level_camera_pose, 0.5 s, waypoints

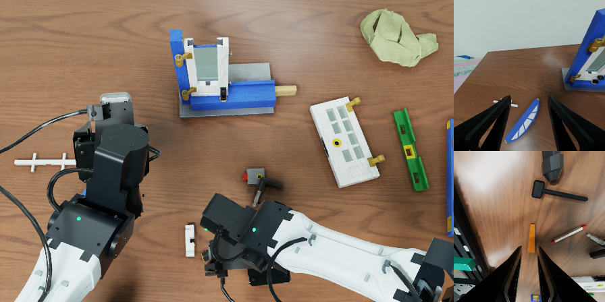R 70 853 107, 6 100 0, -9 0 100, 22. L -188 691 293, -26 51 82, 96 22 17, 55. Camera 901, 0 94 34, 100 0 0
R517713277506600500491500600022 L453673323474551582596522517055

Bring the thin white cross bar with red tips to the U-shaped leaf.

R515709278502600503490498599023 L453673323474551582596522517054
